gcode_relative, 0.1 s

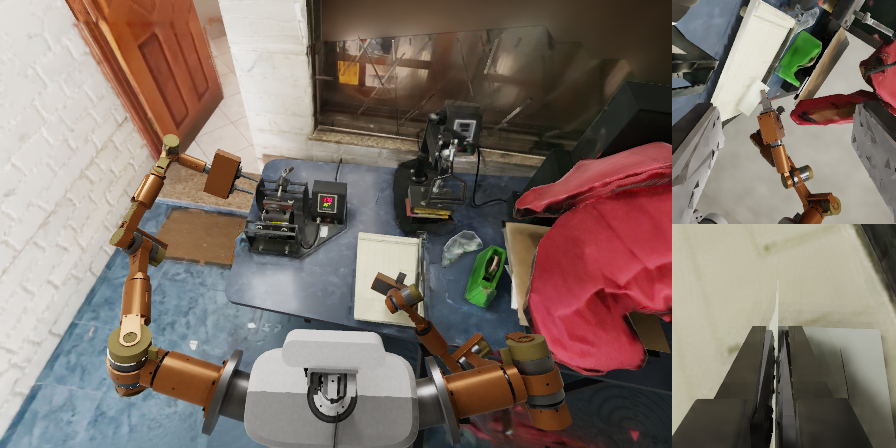R 400 -222 101, 61 -22 -76, -42 -91 -7, 1. L 662 317 303, -10 -91 -40, 45 -40 80, 41. Camera -140 -3 1265, 56 1 -83, 4 -100 1

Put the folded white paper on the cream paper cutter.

T1 G91 G1 X-0.2 Y-0.5 Z-2.6 A0.0 B0.0 C0.0 S0.0
T2 G91 G1 X0.0 Y0.0 Z0.0 A0.0 B0.0 C0.0 S42.2
